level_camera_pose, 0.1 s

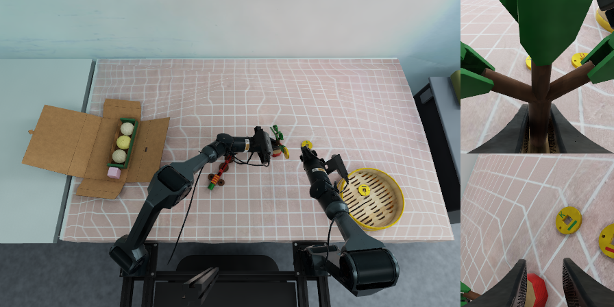R 274 910 336, 4 65 76, 51 64 -57, 27. L 174 963 392, 91 40 14, 15 1 -99, 13. Camera 1016, 0 94 35, 100 0 0
R568727334504565576551564443027 L543741348591540514515501401013

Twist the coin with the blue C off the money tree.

R564721329491570571583545466028 L543741348591540514515500401000
